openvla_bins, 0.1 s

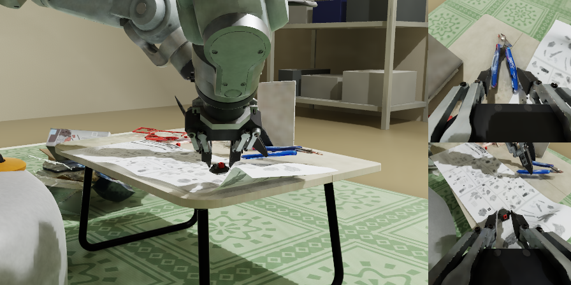R 8 28 744, -3 53 85, 100 -1 4, 25. L 88 10 906, 62 78 -8, -32 16 -93, 48. Camera 198, 0 -98 -18

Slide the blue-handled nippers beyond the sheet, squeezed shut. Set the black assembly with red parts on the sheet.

128 128 128 128 128 128 0 127 131 129 128 128 128 30
